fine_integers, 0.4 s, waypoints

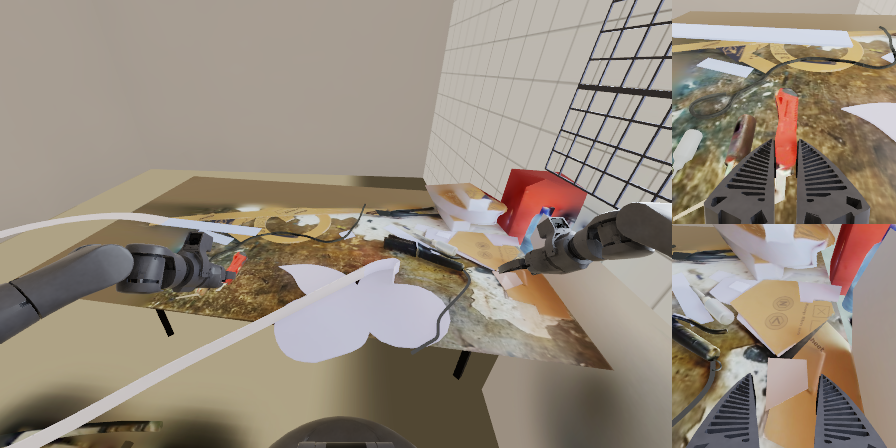R 524 -529 63, 62 -4 -79, -6 -100 0, 85. L 500 349 58, 72 -5 -69, -6 -100 1, 29. Base. Camera -119 26 599, 86 0 -50, 0 -100 1
52432,-52914,6346,29470,-937,10170,8546,49956,34867,5792,28586,-817,12249,2871,0,0,0

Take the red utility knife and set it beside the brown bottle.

52488,-52973,6284,29504,-941,10091,8594,49155,35265,5192,28828,-722,11961,0,-7,12,0
